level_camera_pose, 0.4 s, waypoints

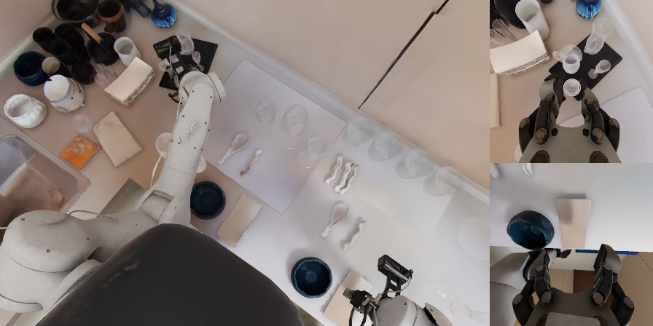R 297 856 -140, -3 100 2, 82 4 -57, 89. L -197 848 525, -38 64 66, 87 0 50, 24. Camera 955, 0 97 26, 100 0 0
R574714215497600502582504443089 L451712381462564566587500550024

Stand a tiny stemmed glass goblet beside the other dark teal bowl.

R574714215497600503582504443090 L451710381462564567587500550014
